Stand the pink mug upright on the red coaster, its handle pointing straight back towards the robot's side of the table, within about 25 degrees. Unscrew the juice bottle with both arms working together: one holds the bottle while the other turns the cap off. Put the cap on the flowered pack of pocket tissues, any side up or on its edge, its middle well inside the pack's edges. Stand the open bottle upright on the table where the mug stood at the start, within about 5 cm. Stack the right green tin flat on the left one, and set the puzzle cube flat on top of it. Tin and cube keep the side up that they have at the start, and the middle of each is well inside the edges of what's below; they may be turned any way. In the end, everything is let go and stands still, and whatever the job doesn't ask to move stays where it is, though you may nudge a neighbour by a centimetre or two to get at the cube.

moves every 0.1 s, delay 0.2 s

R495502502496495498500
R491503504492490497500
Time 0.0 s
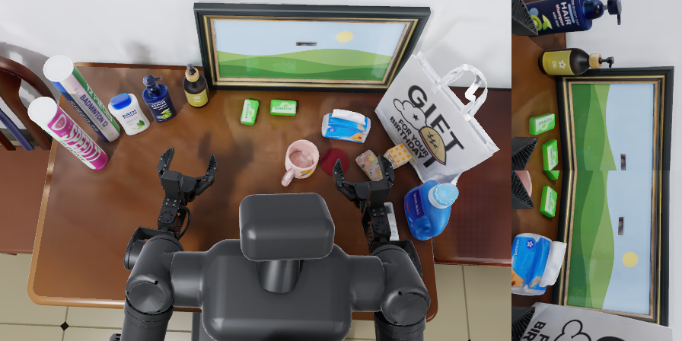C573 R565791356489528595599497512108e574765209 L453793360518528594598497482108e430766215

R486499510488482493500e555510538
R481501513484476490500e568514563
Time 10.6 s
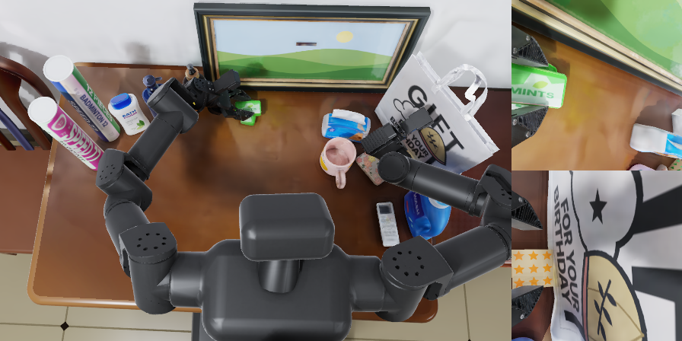C573 R605821368546585525547500412069e624733297 L491830405568572516523500403050e419759317

R503520498 L500501500500500500507
R501512499500501500471 L493492498
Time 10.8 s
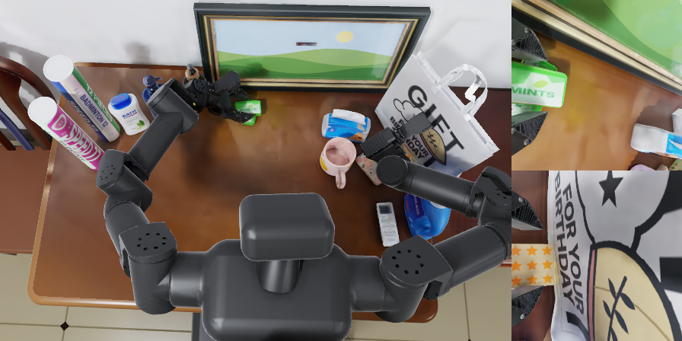C573 R606826367546585525547500412069e624735297 L491830405568572516523500403065e419759317

R500506499500501500471 L487483496
R499502499500500500478e499496505 L480472488501501499500
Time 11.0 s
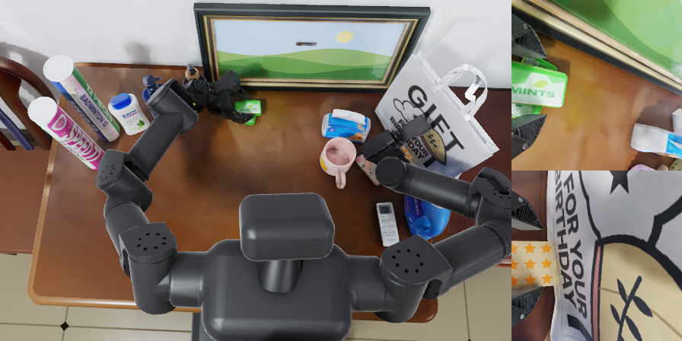C573 R607829367546585524547500412066e623736297 L491830404568572516523500403068e419759316

R500502499500500500487e499494505 L479465478501502497500
R497490499500499500487 L488471460501505493513
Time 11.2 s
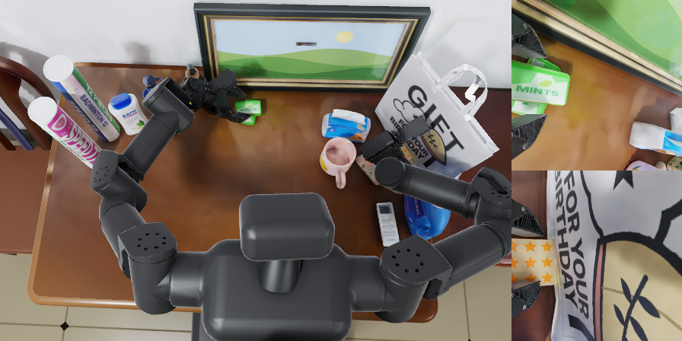C573 R607830367546585524546500411054e623736297 L488825403568572516523500403069e415758315

R495479499500500500487 L500479446502507490513
R486460501501495500490 L506487437501508489520
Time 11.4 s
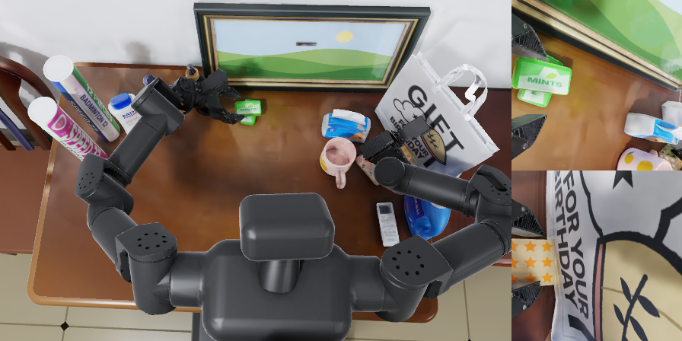C573 R607829367547585524546500411054e623735298 L484818398571569515521500402070e407756310

R478448502501490500490 L507487436501508488514
R468450500502482501490 L509488437501508489515e478500458
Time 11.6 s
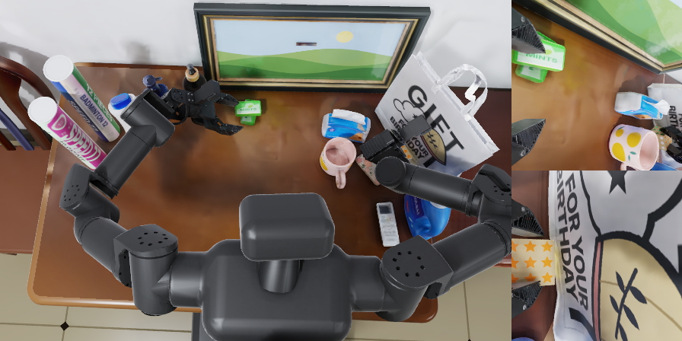C573 R606825365547585523547498412054e624733298 L485814387577563512515500401080e400756302

R462457497502476501490 L510489437501507489510e481499460
R459464495501473501490 L514489436500507489509
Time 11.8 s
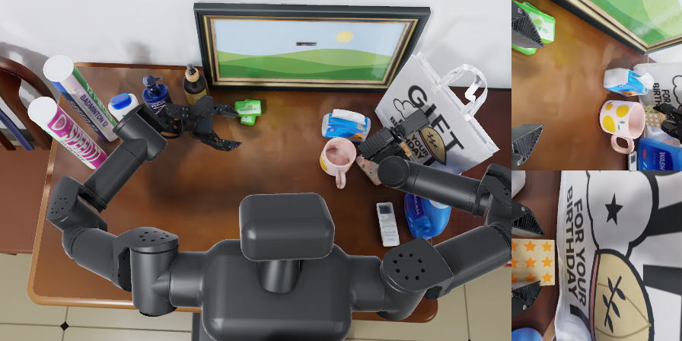C573 R600815365544585528555498417054e626729296 L486811374582556508510500400090e394755294

R457467497501473501490 L514492436500507490505
R454474505501473501490 L517492436500507490500
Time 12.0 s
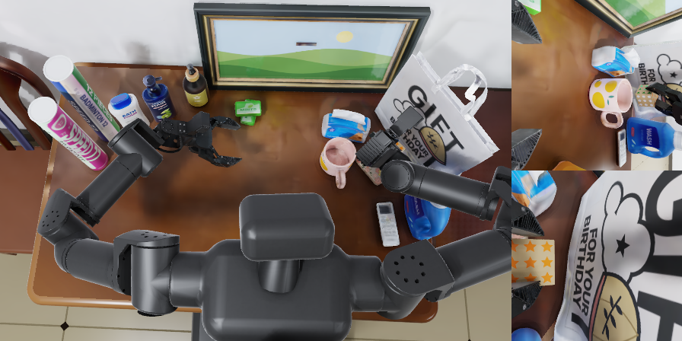C573 R592807364538586535570499428054e628725293 L488808362587549504505500400097e390755287

R450481511502473501490 L519493436499507490500
R448490517502474500490 L520494438499507490500
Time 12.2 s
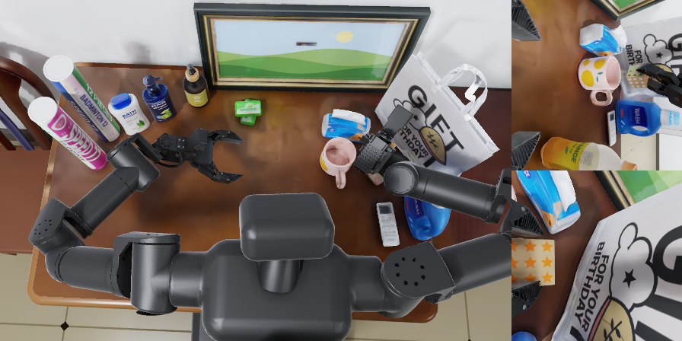C573 R583802364530586542582499443054e629723291 L491806349591542500500501400101e387753281

R446495520501474500490 L520495439498507490500
R446497522501475500490 L515497451498505493500
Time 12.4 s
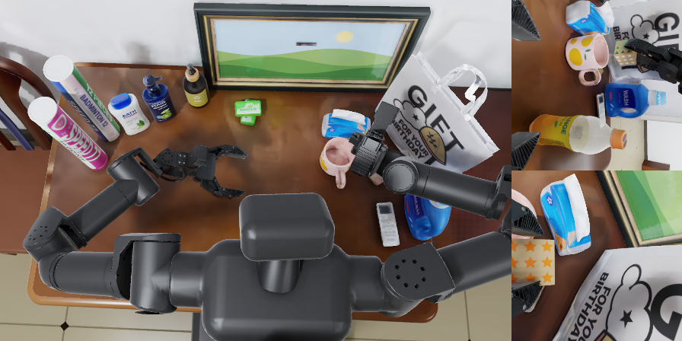C573 R573800366521586547592500460054e629722294 L495804337593535496495501400101e385752276

R447497522501475500490 L511498464499504495500
R446499522501476501490 L506499482500502498500e501503491
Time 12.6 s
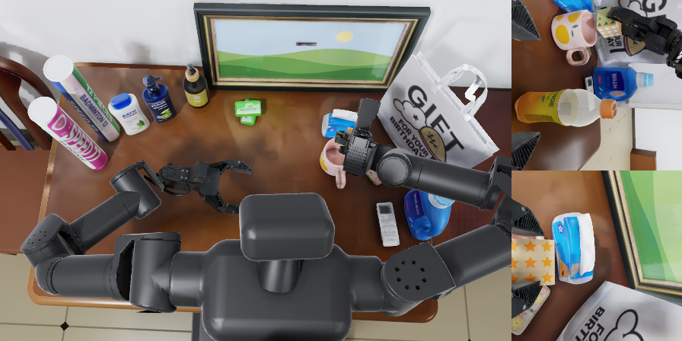C573 R562800370512586550598499478054e626721299 L499802326595529491491501400101e384751273

R447499523501477501490e477505528 L502501493e502503494
R445502523502478500490e472508529
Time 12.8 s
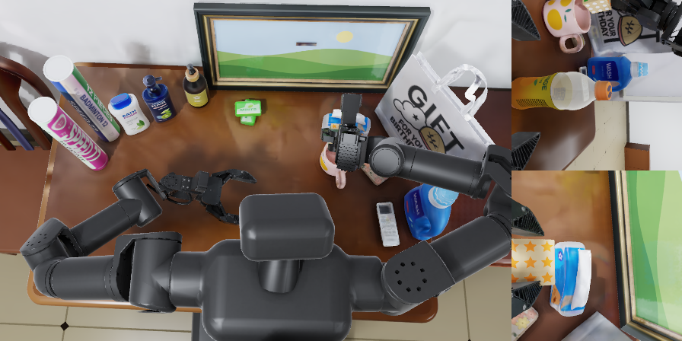C573 R551800374502586551600500496054e622721305 L500802320596527489488501401101e384751271

R443506522501479500490
R441510520500480500490
